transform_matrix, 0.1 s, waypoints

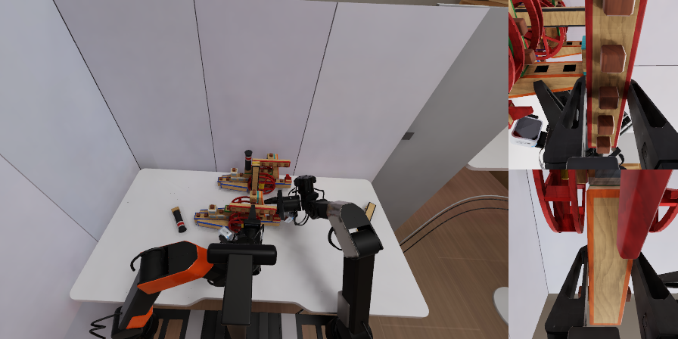R 360 -55 130, 0 97 -24, -100 0 1, 31. L 300 -19 198, 100 -1 0, 0 -1 100, 31. Camera -100 -13 808, 70 -1 -72, 3 -100 4
right matrix: -0.007 -1.000 -0.005 0.360 -0.236 -0.003 0.972 -0.055 -0.972 0.008 -0.236 0.130; gripper: 0.031
left matrix: 0.014 -0.003 1.000 0.300 1.000 -0.011 -0.014 -0.019 0.011 1.000 0.003 0.198; gripper: 0.031

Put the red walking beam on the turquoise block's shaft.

right matrix: -0.009 -1.000 0.002 0.360 -0.239 0.004 0.971 -0.055 -0.971 0.009 -0.239 0.130; gripper: 0.000
left matrix: 0.009 -0.006 1.000 0.310 1.000 -0.005 -0.009 -0.020 0.005 1.000 0.006 0.196; gripper: 0.000
